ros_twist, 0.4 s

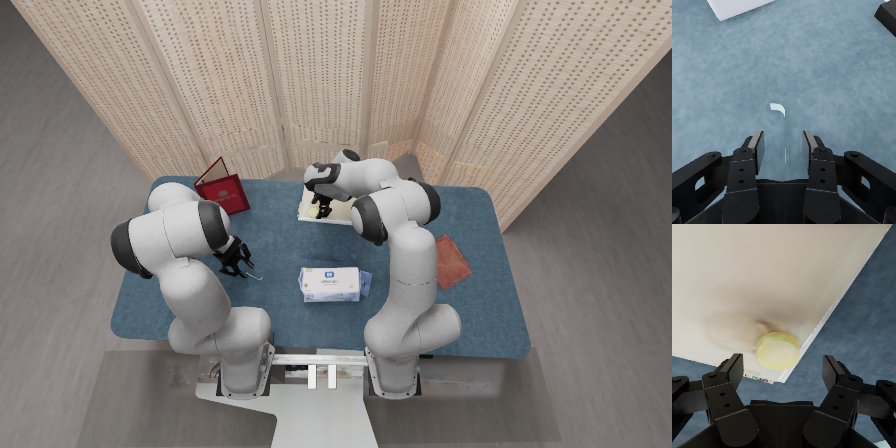R 548 25 54, -11 39 -91, -96 -27 0, 68. L 282 281 48, -29 -51 -81, -88 48 1, 34. Camera -189 -33 1264, 48 -2 -88, 0 -100 2

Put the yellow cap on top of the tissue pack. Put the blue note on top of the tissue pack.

right_twist: {linear: {x: 0.000, y: 0.000, z: -0.027}, angular: {x: 0.00, y: 0.00, z: 0.00}}
right_gripper: {position: 0.068}
left_twist: {linear: {x: -0.007, y: -0.016, z: -0.023}, angular: {x: 0.00, y: 0.00, z: 0.00}}
left_gripper: {position: 0.034}
